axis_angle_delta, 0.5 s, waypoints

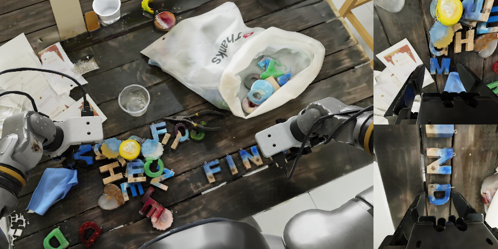R 179 -241 14, -1 23 -97, 100 2 0, 51. L 312 155 42, -4 -23 -97, -99 13 1, 60. Camera 84 4 701, 30 -11 -95, -34 -94 0

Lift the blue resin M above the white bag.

right position: 0.0 0.1 0.1; rotation: 0.21 0.72 0.66 0.4; gripper: 5.1
left position: -0.1 -0.1 -2.7; rotation: -0.41 0.51 -0.76 1.2; gripper: 6.0
